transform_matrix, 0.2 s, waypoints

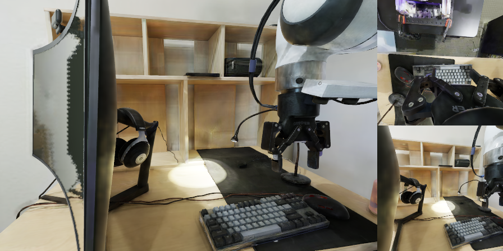R 313 127 222, -10 1 -100, -5 100 1, 88. Camera 18 407 375, 97 -16 -16, -16 -99 0
matrix: -0.994 -0.049 -0.100 0.313 -0.050 0.999 0.005 0.127 0.099 0.010 -0.995 0.222; gripper: 0.088

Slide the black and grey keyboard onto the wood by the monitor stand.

matrix: -0.995 -0.067 -0.076 0.320 -0.067 0.998 0.000 0.105 0.076 0.005 -0.997 0.190
